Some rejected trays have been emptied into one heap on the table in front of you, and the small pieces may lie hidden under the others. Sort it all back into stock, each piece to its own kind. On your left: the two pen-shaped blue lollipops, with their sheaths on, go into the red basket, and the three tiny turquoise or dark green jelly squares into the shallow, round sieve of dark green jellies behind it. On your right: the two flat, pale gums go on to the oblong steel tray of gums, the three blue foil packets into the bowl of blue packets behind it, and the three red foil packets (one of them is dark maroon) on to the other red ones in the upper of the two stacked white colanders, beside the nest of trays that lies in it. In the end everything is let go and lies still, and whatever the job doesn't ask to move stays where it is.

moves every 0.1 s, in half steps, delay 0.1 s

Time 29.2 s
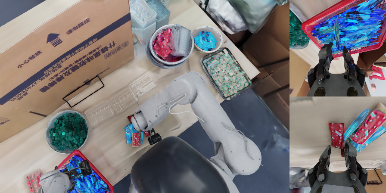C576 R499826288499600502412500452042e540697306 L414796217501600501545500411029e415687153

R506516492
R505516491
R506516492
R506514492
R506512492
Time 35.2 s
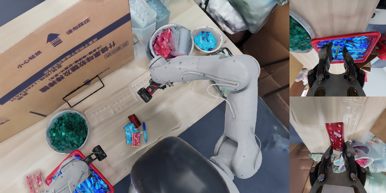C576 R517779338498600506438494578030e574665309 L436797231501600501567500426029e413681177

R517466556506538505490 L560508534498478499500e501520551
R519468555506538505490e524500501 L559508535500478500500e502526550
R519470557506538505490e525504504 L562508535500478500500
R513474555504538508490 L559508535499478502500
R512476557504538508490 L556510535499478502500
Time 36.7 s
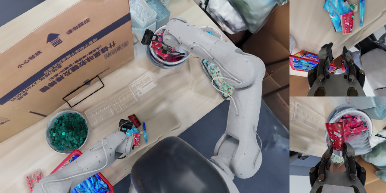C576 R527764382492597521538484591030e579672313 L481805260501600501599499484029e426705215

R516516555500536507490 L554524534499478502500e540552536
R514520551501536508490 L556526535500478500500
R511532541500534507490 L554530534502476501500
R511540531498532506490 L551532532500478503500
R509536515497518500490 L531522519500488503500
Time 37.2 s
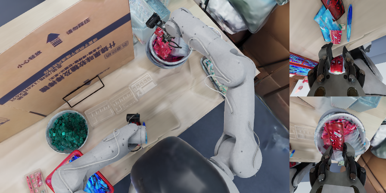C576 R529766395490596525566488574030e576679316 L495812269501600500600499507029e435717223

R506542505497506498490 L523520515502490504500
R502548504e494540508 L519524517502486504500
R503552502e497540508 L525524514500488503500
R506546499 L516522512500494503500
R508540496 L511518509
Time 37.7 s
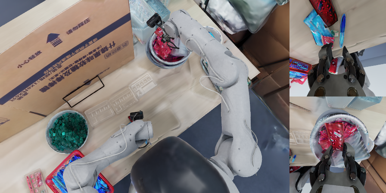C576 R529773397491597524568488572030e574686317 L500817272502600500599498517029e442723226

R505534494 L507516508
R504530495 L505514506
R505526496 L502512504
R504526495 L500512503
R502526494 L501514506e512492514
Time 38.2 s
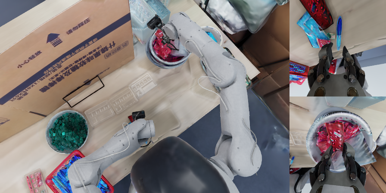C576 R529777397491597524568488572030e573689318 L502819273502600500598498518029e445725227

R502528494 L501516506e513492515
R504524495 L496510505501504506500
R504520495 L495504504502502504500
R504516495 L495502504
R502514494 L493502502
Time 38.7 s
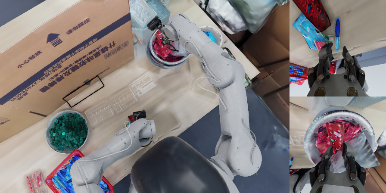C576 R529779397491597524568488572030e573690318 L504821274502600500599498517029e446725228

R502514494 L493502502
R504514495 L493502502
R502510497 L494500501
R501506498
R501504498
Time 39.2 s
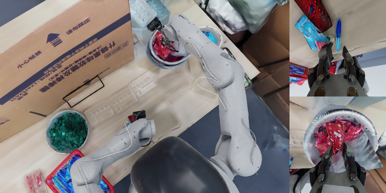C576 R529781396491597524568488572030e572691318 L503821274501600501599499517029e446725228

R504502498
R503502500
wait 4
L501506498500502500500
L502510497
L502512494500504500500
L502514494
L501514496
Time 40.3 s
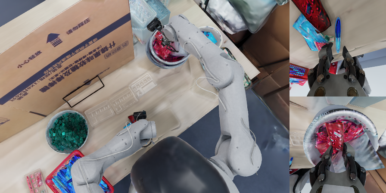C576 R529781396491597524568488572030e572691318 L503823273501600501599499514029e447725228

L501512498
L500512500e506496505
L500512500e507496508
L496508502
L497508500
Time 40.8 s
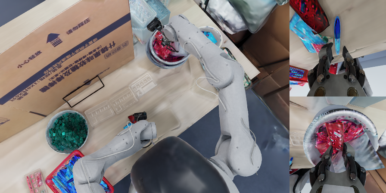C576 R529781396491597524568488572030e572691318 L503826273501600501599499514029e448726229

L500510500
L501512498
L500510500
L500510500
L500512500
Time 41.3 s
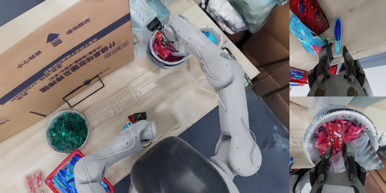C576 R529781396491597524568488572030e572691318 L503828273501600501599499514029e448726229

L501512498
L498510499e507494508
L500500500
L500500500500500500500
hold
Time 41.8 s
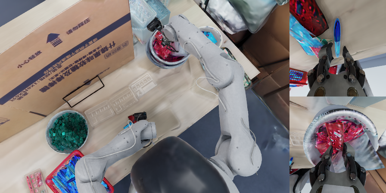C576 R529781396491597524568488572030e572691318 L503828273501600501599499515030e449725230

hold
R500500500500500500516 L500504500
R500500500500500500516 L500506500
R500500500500500500511 L500506500500500500479
L500506500500500500479
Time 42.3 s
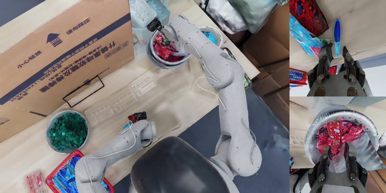C576 R529781396491597523568488573044e572691318 L503828274501600501599499515021e449726230

L502504497500500500488
L504504495500500500495
L502504497498500499495
L502504497498502499495
R500488500 L502490497500502500504
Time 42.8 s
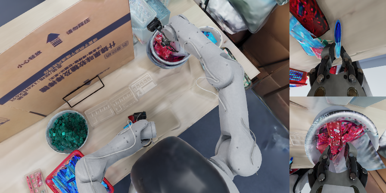C576 R529781396491597523568488573044e573690318 L503829274501600501599499516014e449725230

R500476500 L501476496
R502446501 L498452499500500500490
R500418507 L496436502
R493436512505500504500 L499458504
R490466510505500504500 L498486503
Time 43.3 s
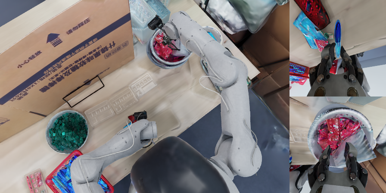C576 R531773395493597523568488573044e574687317 L504819273501600501599499515014e446721230

R492484504
R492482507
R492482507
R492482507
R494488505
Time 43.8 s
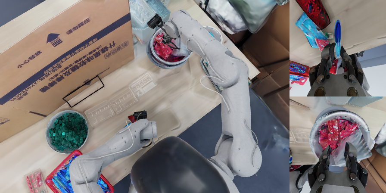C576 R530772396492597523568488573044e574685317 L504819273501600501599499515014e446720230

R498492503
R496494502
R497496500
hold
hold
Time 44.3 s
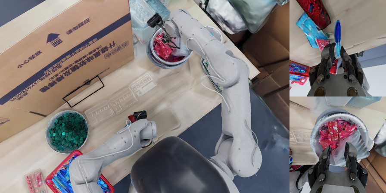C576 R530771396492597524568488572044e575683317 L503819273501600501599499515014e444719229

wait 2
R497482488 L483490487
R494464475 L466482472500502500490
R491470455500486497500 L454476465500506500490
R491486440498474493500 L450474459500510500490
R491498430497468490500 L446474459502510501490
R488500430497466490500 L446474459502508501490
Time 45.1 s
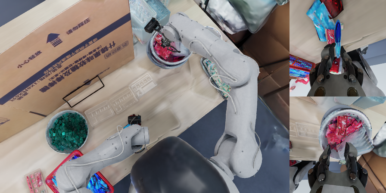C576 R527766384492597522556486582044e580676315 L493813264501600500600499510014e434713223

R488502430495468491500 L449474458500510500490
R488502430497468490500e524488495 L449476458500510500490
R488506430497466490500e524492495 L446478459502508501490
R482508428495466494500 L446478456502510501490
R482510431495466494500 L446480456500510500490e467452454
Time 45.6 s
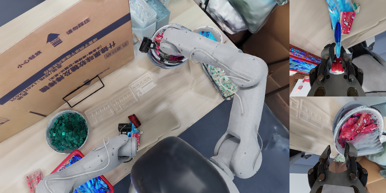C576 R523767366495598517527485595044e584672313 L480807253501600501600499501014e423703212

R482512431496466492500 L446482456500508500490
R484516432496466492500 L443482456500508503490
R481520433496466492500 L444484455500510503490
R482524435496466492500 L445486453500510500490
R480524434495464494500e494510505 L445488453500508500490
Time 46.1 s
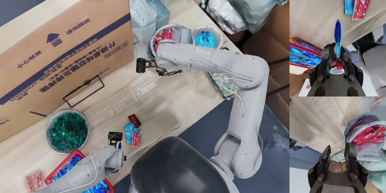C576 R519771350496599513496487599044e583670312 L466802241502600501600498492014e416694198

R480528434495464494500e492516507 L444490455499508502490
R481540430492466494500 L444490455499508502490e484486425
R482546431493466492500 L444492455502508501490e487490419
R481546433493466492500 L445494453500506500490
R482546431493466492500 L445496453499508502490
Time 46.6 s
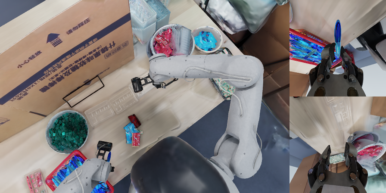C576 R512777335497600509465490593044e579671313 L452800229501600500599499484014e413689179

R482544431493466492500 L444496455502508501490
R484544429492464494500 L445496453500508500490e504500412
R482544431492464494500e471530508 L444498452499506502490
R485546431492466494500e470534510 L445500453500506500490
R484546429492466494500 L445498453500508500490
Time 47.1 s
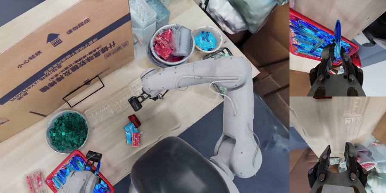C576 R507785320498600505438495578044e571675314 L439799217501600500597499475014e414688160

R484546429492466494500 L441500455502506501490
R484544429494466495500 L441502455502506501490
R485544431494466495500 L447512457
R484544429495464496500 L452520463499502502490
R484544429498464496500e462540501 L466528472
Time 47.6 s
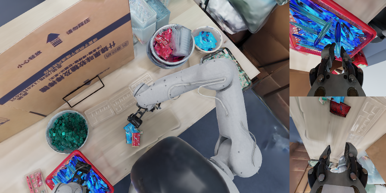C576 R501794306499600502417498556044e561680313 L425801206501600500595499469014e419691144

R485544428498466496500e463542499 L475532481e505512491
R486544426495466496500 L488530483e500510500
R486544426495464496500 L494526488
R484544429497466498500 L496516495500500500516
R485544431497466498500 L498508496500502500516
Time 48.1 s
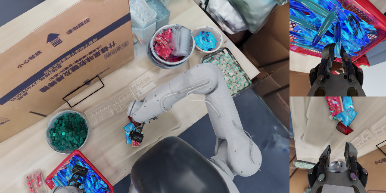C576 R495803290499600502404498528044e551688311 L422807203501600501595500470016e419693142

R487546432498464496500 L498504496500502500512
R487548432498464496500 L500502497
R489550439497472498500e462550484 L500490497
R493548447497480498500e469548484 L500480497
R501534463498488496500 L500482503
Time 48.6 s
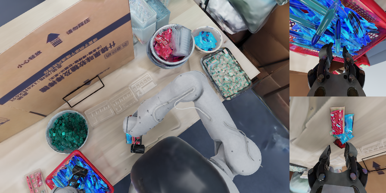C576 R490812278499600502400499501044e542695307 L422805202501600500595499469028e420693141

R502524474498496496500 L499476504
R503522482 L499470502
R506522482 L498470506
R507520485 L501474506
R507518488 L500478503
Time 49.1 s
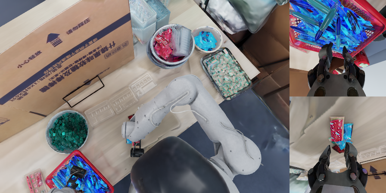C576 R489816274499600502400499499044e538699305 L422799202501600500595499469028e423695136

R507518488 L500482503
R509516489 L500490503
R509516489 L500496503
R506520489
R507522488
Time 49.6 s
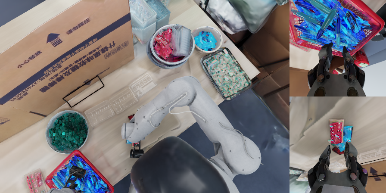C576 R488818273499600502400499500044e537701305 L422797203501600501595500469028e424695134

R509520489
R509514492
R509510492
R509510492
R509510492
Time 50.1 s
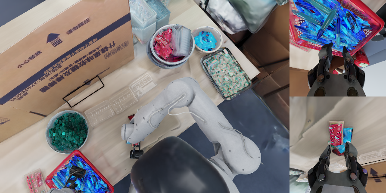C576 R488819272500600502400500500044e537702304 L422797203501600501595500469028e424696134

R506506495
R502504497
R501502498
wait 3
R500504503
R502508504
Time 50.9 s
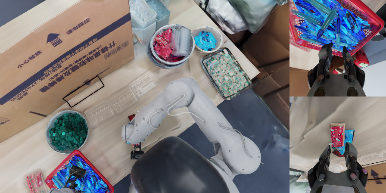C576 R489820272500600502400500499044e537703304 L422797203501600501595500469028e424696134

R502510504
R500512503500502500500
R502512501
R501514498
R500508500
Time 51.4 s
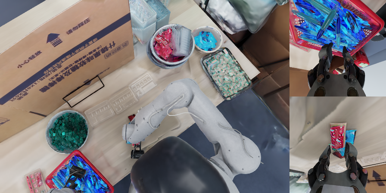C576 R489823273500600502400500500044e537705304 L422797203501600501595500469028e424696134

R498508499
R498508499
R501510498
R500510500
R500510500
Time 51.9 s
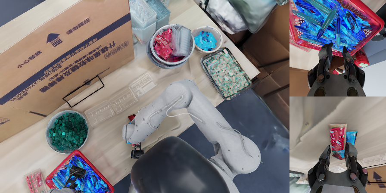C576 R489825273501600502400501500044e536707303 L422797203501600501595500469028e424696134

R498510499
R500510497
R500510497
R501506498
R500500500
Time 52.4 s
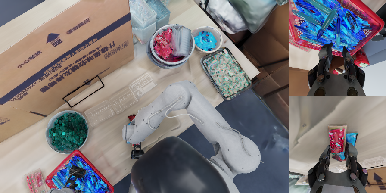C576 R489827272500600502400500500044e536708303 L422797203501600501595500469028e424696134

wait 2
R500496500
R500494500
R500492500
R499494502
R498494503
R496494505
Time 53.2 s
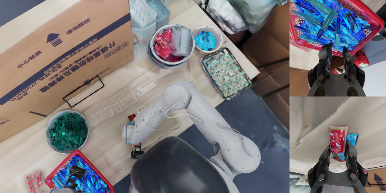C576 R490827272501600501400501500044e536708303 L422797203501600501595500469028e424696134

R496494505
R496496505
R495498504
R496498502502500501476
R498498503502500501476
R497500500500500500486
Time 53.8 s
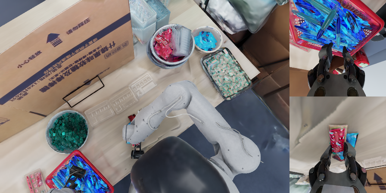C576 R489827272501600502400501500030e536708303 L422797203501600501595500469028e424696134

R498500499500500500491
R500500500500500500492
R501500498500500500492
R500486500
R500472500
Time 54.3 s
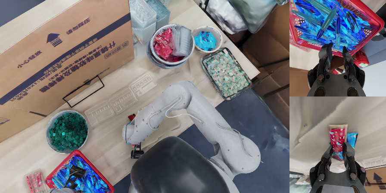C576 R489826272501600502400501500030e536706303 L422797203501600501595500469028e424696134

R499452502500500500471
R500438503
R496458505
R496484505
hold
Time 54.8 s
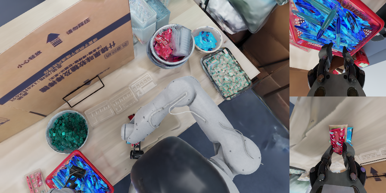C576 R489816272501600502400501500029e538700305 L422797203501600501595500469028e424696134

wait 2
R509488522500502500490
R517476541500506500490
R520470556502520501490
R522468560502530501490
R522466563502534501490
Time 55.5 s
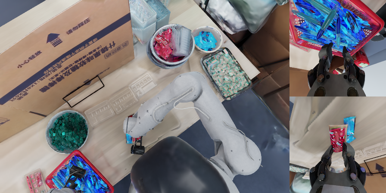C576 R493811281501600501401500513029e545695309 L422797203501600501595500469028e424696134

R522466563500536500490
R522468563500534500490
R522468563502534501490e556486523
R524466561502536501490e557488521
R521466559499536502490
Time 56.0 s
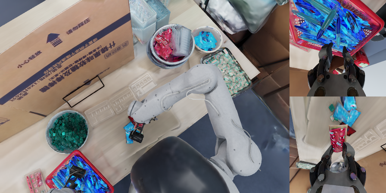C576 R499802295501600501410501543029e557690314 L422797203501600501595500469028e424695134

R519464560502534501490
R520464563502534501490
R522466563502534501490 L517502518
R523468565503536502490 L534502534
R522466563505536504490 L550504541498498499500
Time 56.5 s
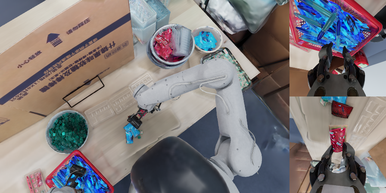C576 R504793310501600501427500568029e568685316 L425796207500600502595500470028e421694139

R524466564506536502490 L554508541497492500500
R522466563506534502490e548498504 L554508544497492500500
R522468563506534505490e548502504 L553506546498492499500
R521468559505536506490 L553506546500492500500e481504571
R522466560505536504490 L553506546500492500500e485512569
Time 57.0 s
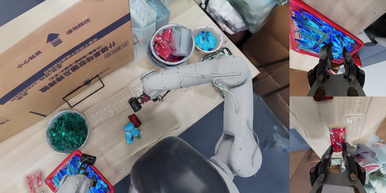C576 R510785325499600506452494587029e579683317 L437798219499600501598501481028e414689158

R524466561505536504490 L557508547500492497500
R524466561505534506490 L555508547498490499500
R524466561505534506490 L552508547500490500500
R525466562505536506490 L553510549500492500500
R524468564505536506490e531510499 L552510547500490500500
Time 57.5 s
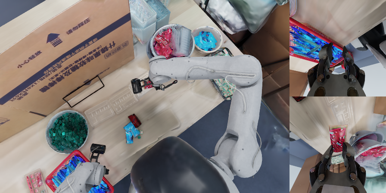C576 R515776339497599511482489598029e587681316 L451799231500600500600500491028e412693177

R524470564504536505490e528512499 L553510549500490500500e505538562
R519476560502536507490 L553512549500490500500e509542560
R523486558502534507490 L556514548500490497500
R522486560502534507490 L553516549500490497500
R521484564502536507490 L552516550501488498500
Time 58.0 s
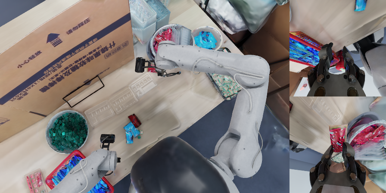C576 R520769355495599516514485598029e592682316 L464802243500600500600500502028e415701193

R520486566504536508490 L553518549500488500500
R520492566504536508490 L555518547500490500500
R517498566501534508490 L553520546500490500500
R517506566501534508490 L553522546500488500500
R516510565501534508490 L553526546501488498500
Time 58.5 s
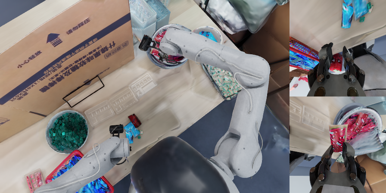C576 R524764373492597521545485588029e592684316 L476806255499600500599501514028e422710207

R515512562500534507490 L553526546501488498500
R515526557500534507490 L550530543498488499500
R511536544500530507490e483538509 L550530541498490499500
R509534522498518503490e491530505 L532520524500492500500
R507542508497506500490 L525520519500494500500
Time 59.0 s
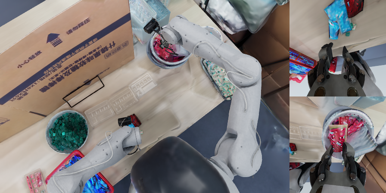C576 R526767386490596524567488573029e588688318 L488812265501600500597499523028e431718218

R505548506 L520526520500494500500e528502529
R505550504 L521524519500494500500
R506544499 L513520515
R505540496 L513520510
R505536494 L512518507
